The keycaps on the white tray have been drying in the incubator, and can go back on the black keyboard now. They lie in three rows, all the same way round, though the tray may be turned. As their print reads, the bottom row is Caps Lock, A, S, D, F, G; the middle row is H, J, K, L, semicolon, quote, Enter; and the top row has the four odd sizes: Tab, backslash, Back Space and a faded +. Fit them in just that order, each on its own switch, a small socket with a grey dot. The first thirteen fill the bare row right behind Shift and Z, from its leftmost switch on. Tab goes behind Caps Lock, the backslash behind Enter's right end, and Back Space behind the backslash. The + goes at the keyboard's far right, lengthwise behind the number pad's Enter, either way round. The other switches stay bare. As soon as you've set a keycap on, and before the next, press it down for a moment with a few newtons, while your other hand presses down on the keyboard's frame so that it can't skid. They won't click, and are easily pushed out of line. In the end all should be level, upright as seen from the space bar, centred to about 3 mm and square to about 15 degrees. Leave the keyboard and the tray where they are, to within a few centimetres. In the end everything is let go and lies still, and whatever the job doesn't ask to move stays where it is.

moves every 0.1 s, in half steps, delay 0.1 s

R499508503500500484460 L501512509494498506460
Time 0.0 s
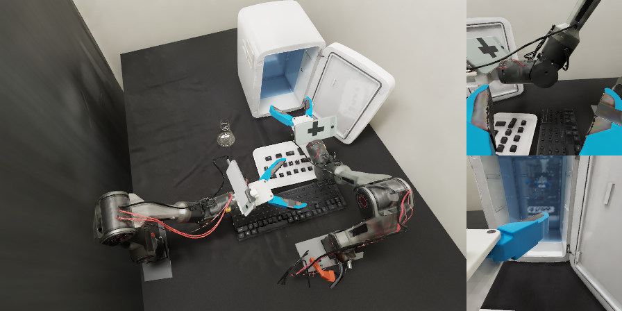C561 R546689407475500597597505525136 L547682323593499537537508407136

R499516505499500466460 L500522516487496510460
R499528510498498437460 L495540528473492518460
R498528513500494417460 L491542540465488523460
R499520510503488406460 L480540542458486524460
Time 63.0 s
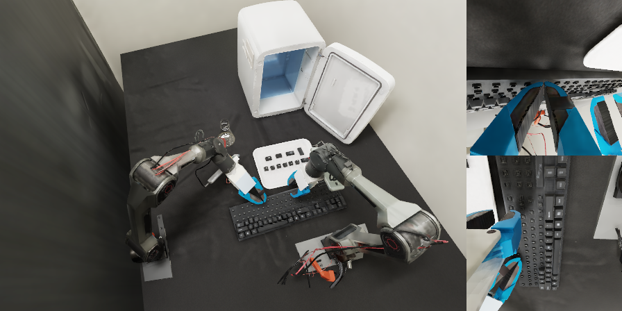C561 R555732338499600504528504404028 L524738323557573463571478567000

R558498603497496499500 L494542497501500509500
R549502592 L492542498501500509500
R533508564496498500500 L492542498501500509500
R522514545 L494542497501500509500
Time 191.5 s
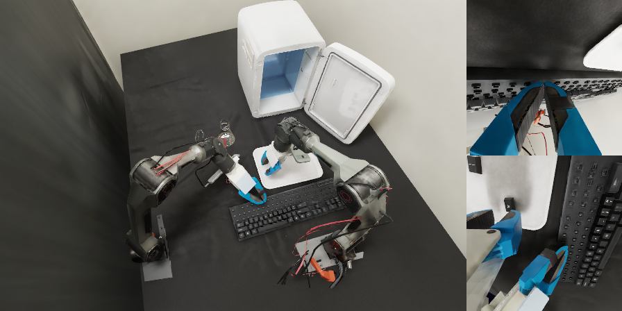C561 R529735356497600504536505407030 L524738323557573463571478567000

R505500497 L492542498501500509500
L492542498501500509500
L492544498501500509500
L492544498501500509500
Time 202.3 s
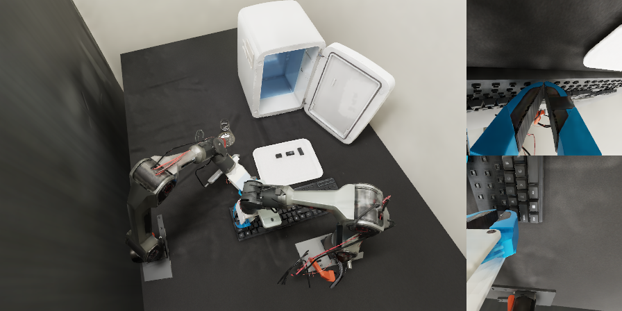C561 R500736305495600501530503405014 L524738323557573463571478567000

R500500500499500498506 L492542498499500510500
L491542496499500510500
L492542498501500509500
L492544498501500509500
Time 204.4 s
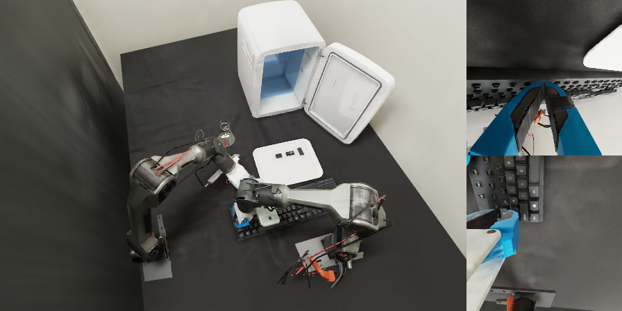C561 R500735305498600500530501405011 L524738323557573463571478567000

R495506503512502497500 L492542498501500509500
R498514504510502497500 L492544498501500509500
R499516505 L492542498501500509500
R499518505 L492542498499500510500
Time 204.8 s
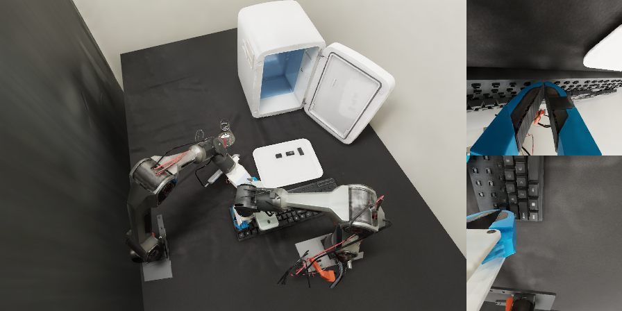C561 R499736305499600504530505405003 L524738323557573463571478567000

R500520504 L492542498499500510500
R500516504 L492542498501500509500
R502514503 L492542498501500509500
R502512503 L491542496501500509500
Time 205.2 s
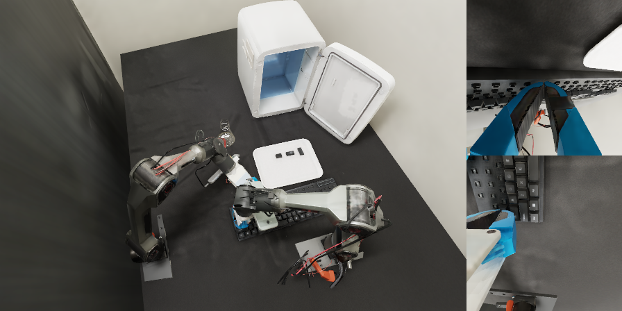C561 R499737305499600505529505405003 L524738323557573463571478567000

R502512503 L492542498501500509500
R502512503 L492542498501500509500
R502510503 L492544498499500510500
R502510503 L492544498499500510500
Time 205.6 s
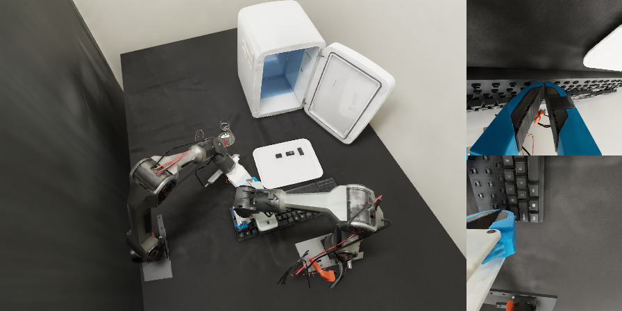C561 R499737305499600506530506405003 L524738323557573463571478567000

R501510502 L492544498501500509500
R500510500 L492544498501500509500
R500510500 L492544498501500509500
R500492500493498504528 L492544498501500509500
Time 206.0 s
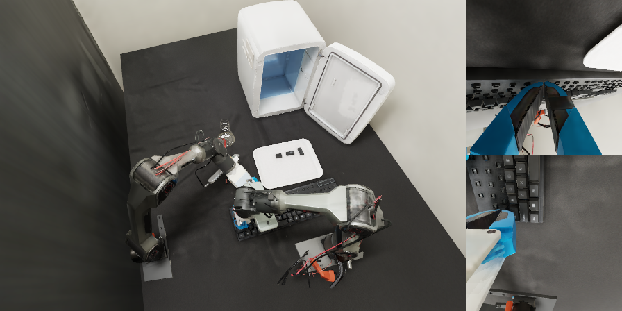C561 R499737305499600506530506405002 L524738323557573463571478567000

R500474500487498510528 L492544498499500510500
R528472493489498509516 L492544498501500509500
R554472482491500505500 L492544498501500509500
R594476482495502503500 L492544498501500509500
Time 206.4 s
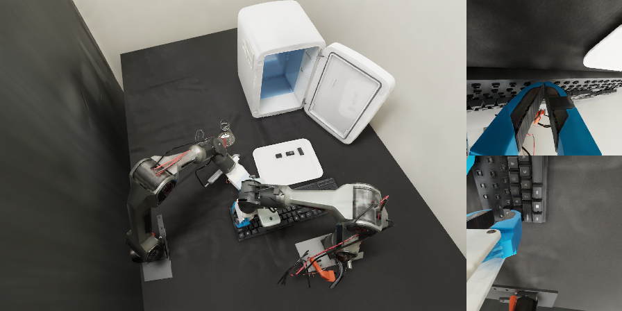C561 R502734306495600503530504405030 L524738323557573463571478567000

R624482486496504500500 L492544498499500510500
R640490498498504501500 L491544496499500510500
R643492507499506503500 L492542498501500509500
R631494538502504503500 L492542498501500509500
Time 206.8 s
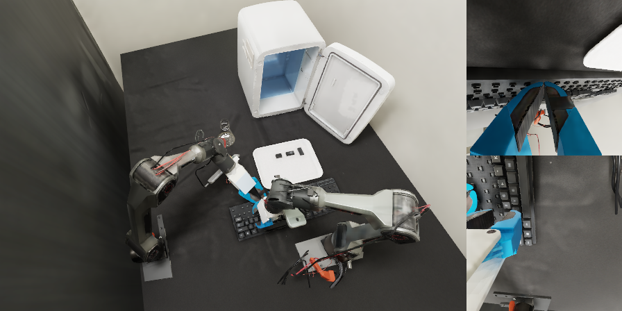C561 R524732306495600503527505404030 L524738323557573463571478567000

R621494564505504504500 L491542496501500509500
R589494594502502499500 L491542496499500510500
R564494613500500496500 L492542498499500510500
R528494627497500495500 L492542498501500509500
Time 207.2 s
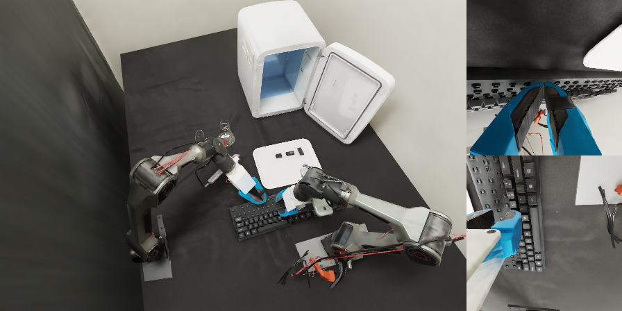C561 R542732321497600505523506403030 L524738323557573463571478567000

R501492641496500498500 L492542498501500509500
R488490646498502501500 L492542498501500509500
R484490648 L491542496501500509500
R484490648503502505500 L492542498501500509500
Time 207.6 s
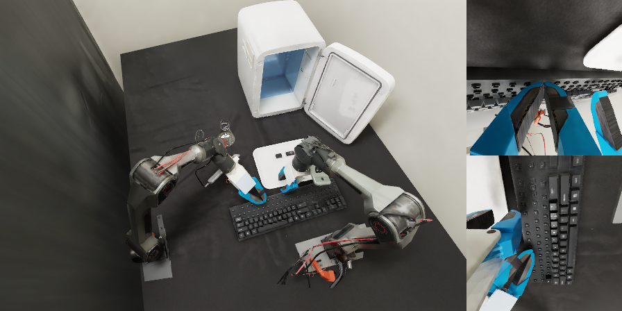C561 R543732345500600503521503402030 L524738323557573463571478567000

R486492647506504506500 L492540498501500509500
R488496630506504506500 L492540498499500510500
R489498613506504506500 L492542498499500510500
R491504579503502505500 L492540498501500509500
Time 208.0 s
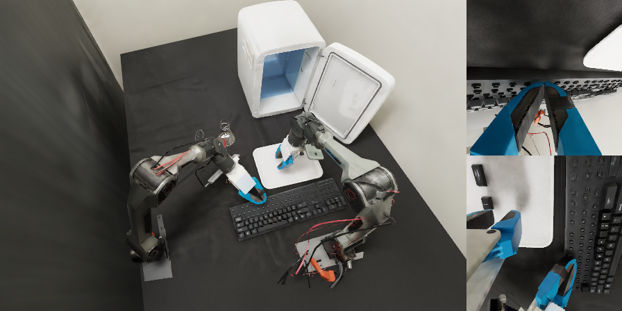C561 R542734367499600506519506402030 L524738323557573463571478567000

R490508554 L492540498501500509500
R491504528 L492542498501500509500
R491496517 L491542496501500509500
R490490510 L491540496501500509500
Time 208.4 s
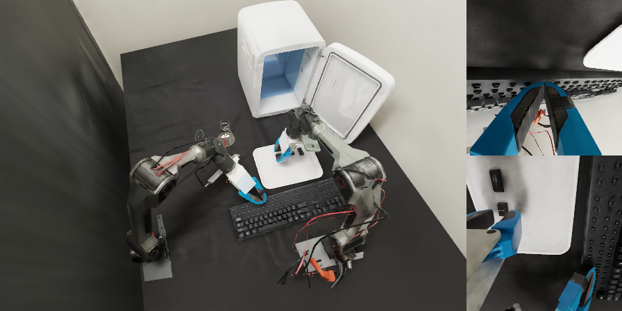C561 R542737373499600506519506402030 L524738323557573463571478567000

R492486509 L492540498501500509500
R491486508 L492542498499500510500
R491488508 L492542498501500509500
R494490506 L492540498501500509500
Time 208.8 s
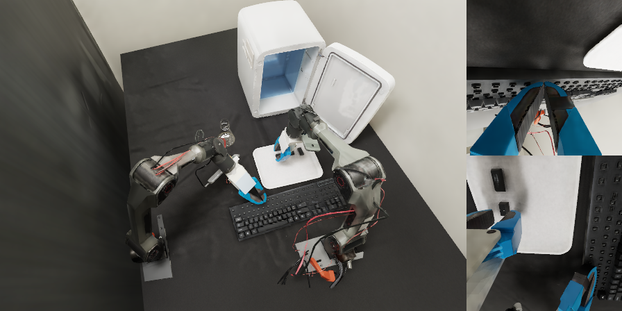C561 R541736374498600506518507402030 L524738323557573463571478567000

R497494502 L492542498501500509500
L492542498501500509500
L491542496501500509500
L492542498501500509500
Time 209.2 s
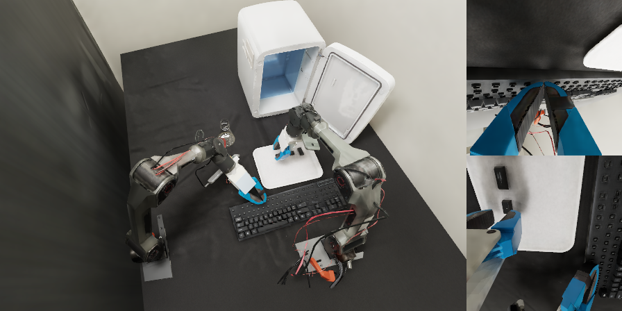C561 R541735374496600507518507402030 L524738323557573463571478567000

L492542498501500509500
R507506500 L492542498501500509500
R511512503 L492542498499500510500
R514516501499500498500 L492542498501500509500
R514520501 L492542498501500509500
R511520498 L492542498501500509500
R510524497496500498500 L492542498501500509500
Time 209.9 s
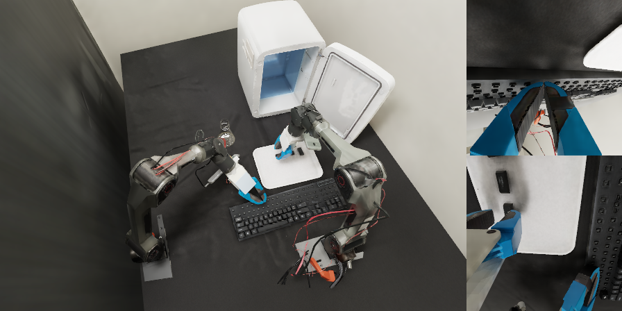C561 R543736375496600507518508402030 L524738323557573463571478567000

R510526497494500497500 L492542498499500510500
R510526497494500497500 L492542498499500510500
R508518498 L492542498501500509500
R504510500 L492542498501500509500
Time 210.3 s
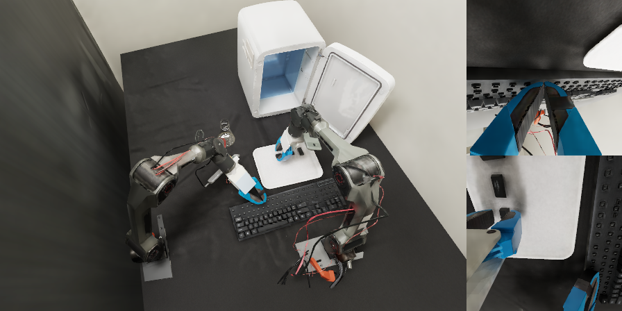C561 R544739375498600504518504402030 L524738323557573463571478567000

R503504501 L492542498501500509500
L492542498501500509500
L492542498501500509500
L492542498501500509500
L492542498501500509500
L492542498501500509500
L492542498501500509500
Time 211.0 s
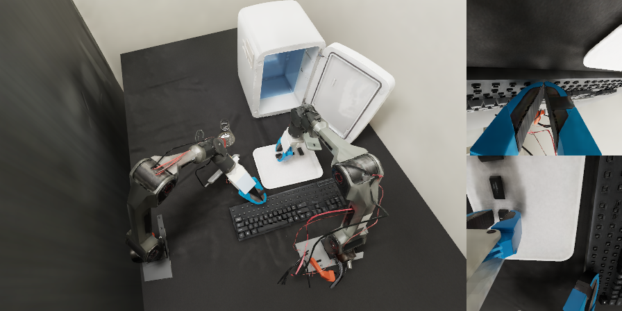C561 R544740375498600504518504402030 L524738323557573463571478567000

L492542498501500509500
R500500500502500499478 L492544498499500510500
R500500500502500499478 L492544498499500510500
R500500500500500500490 L492542498501500509500
L492542498501500509500
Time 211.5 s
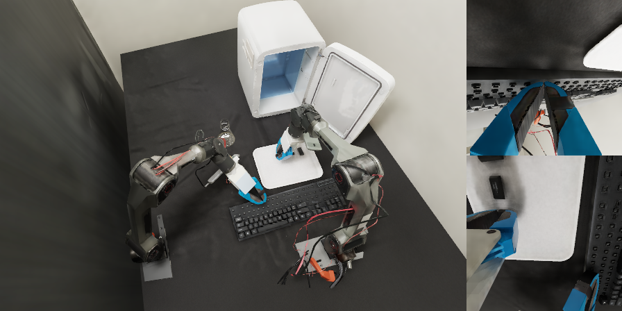C561 R544740375498600504518504402013 L524738323557573463571478567000

L491544496501500509500
L492544498501500509500
R498500501500500500505 L492544498499500510500
L492544498499500510500
R500478500505500501500 L492542498501500509500
R499456498509500504500 L492542498501500509500
R509450476506498503500 L492544498501500509500
R518454451503496501500 L492544498501500509500
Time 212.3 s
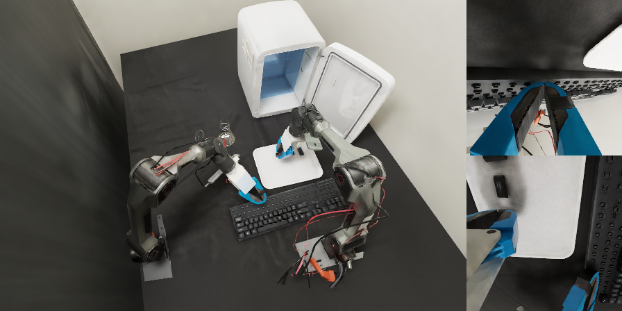C561 R544735375496600508518509402013 L524738323557573463571478567000

R535476405494492497500 L492542498501500509500
R548492375490492494500 L492544498499500510500
R556500357490490494500 L492544498499500510500
R556502354491490496500 L492542498501500509500
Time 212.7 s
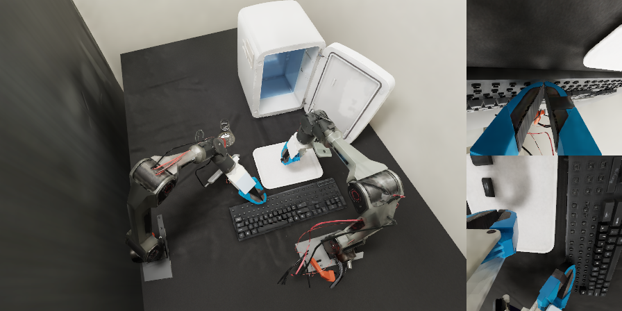C561 R550731359497600506522507403013 L524738323557573463571478567000

R556500354496490498500 L492542498501500509500
R556502357500490500500 L492542498501500509500
R552508370503490501500 L492542498501500509500
R545512386504492502500 L491542496501500509500
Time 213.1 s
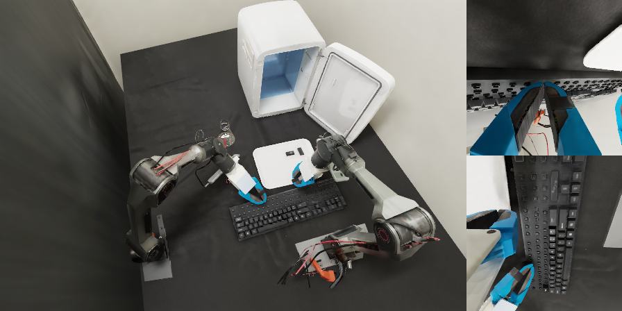C561 R559730337497600507528508404013 L524738323557573463571478567000

R532520416 L492544498499500510500
R521526441 L492544498499500510500
R510520466 L492542498501500509500
R503510485 L492542498501500509500
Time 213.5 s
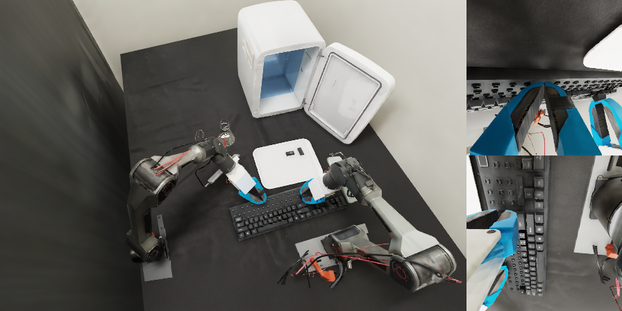C561 R564733325497600508530508405013 L524738323557573463571478567000

R500504496 L492544498501500509500
R498502497 L492542498501500509500
R500504496 L492542498501500509500
R500504496 L492542498499500510500
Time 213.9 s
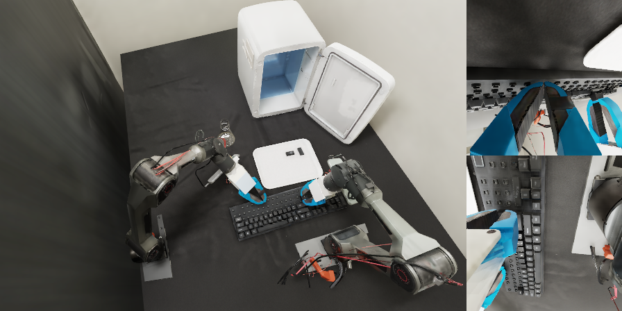C561 R564733325496600508530509405013 L524738323557573463571478567000

R500502496 L492542498501500509500
L492542498501500509500
L492544498501500509500
L492544498499500510500
L492542498501500509500
R496506498497500499500 L492542498501500509500
R494510497 L492544498501500509500
R491514496496500498500 L492544498499500510500
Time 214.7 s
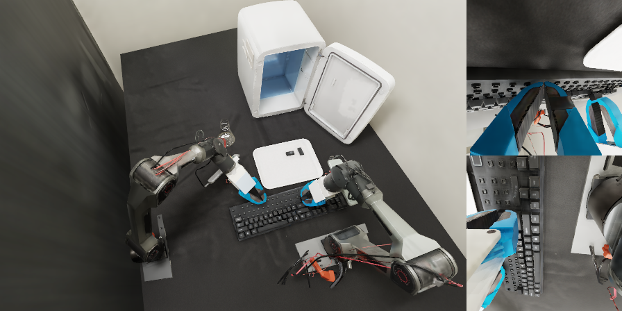C561 R563734325496600508530509405013 L524738323557573463571478567000

R489516497494500497500 L492544498499500510500
R492516498494500497500 L492544498501500509500
R496512500 L492542498501500509500
R497506502 L492544498501500509500
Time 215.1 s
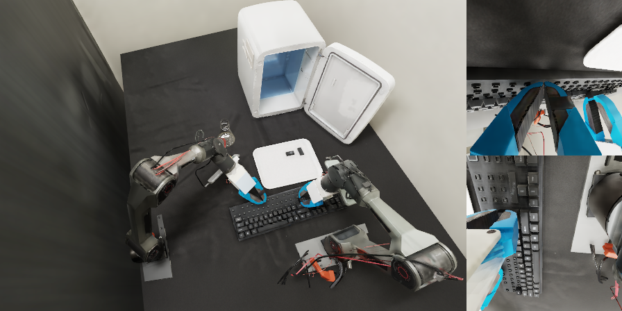C561 R562736324497600505530505405013 L524738323557573463571478567000

R498504501 L492544498499500510500
L492544498501500509500
L492542498501500509500
L492544498501500509500
L492544498499500510500
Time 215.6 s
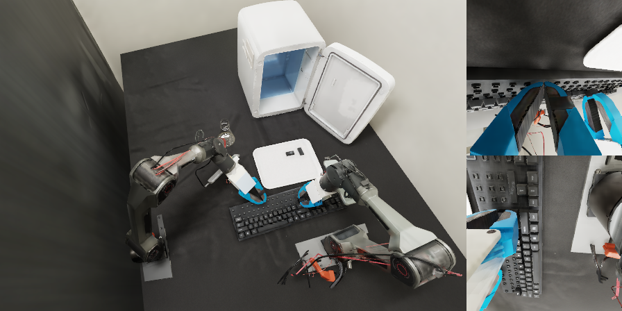C561 R562736324497600505530505405013 L524738323557573463571478567000

L492544498499500510500
L492544498501500509500
L492542498501500509500
L492542498501500509500
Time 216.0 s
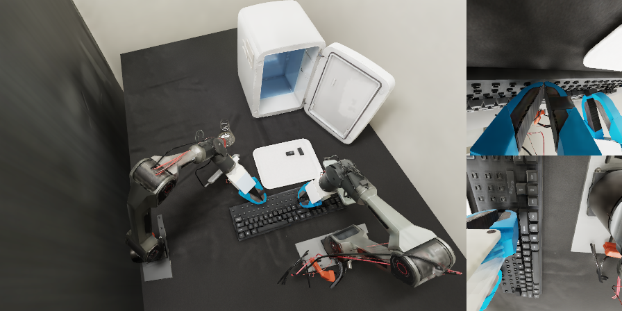C561 R561736324497600504530505405013 L524738323557573463571478567000

R501498502500500500514 L492544498501500509500
R501500502500500500506 L492544498501500509500
L492542498501500509500
L492544498499500510500
